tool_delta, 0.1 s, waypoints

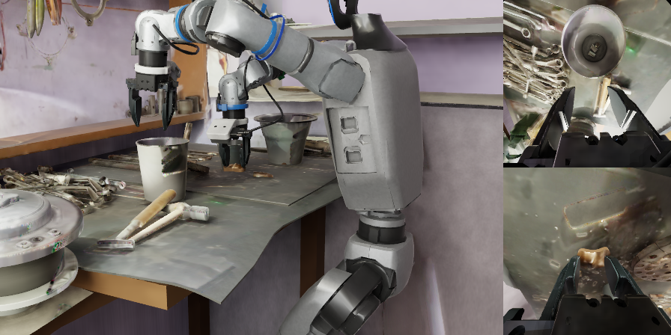R -38 234 1135, 1 100 0, -94 1 35, 34. L -182 117 956, -9 99 13, 97 12 -22, 49. Camera 272, 0 21 98, 100 1 0

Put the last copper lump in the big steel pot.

R443477401492508501466 L499500500500501499501
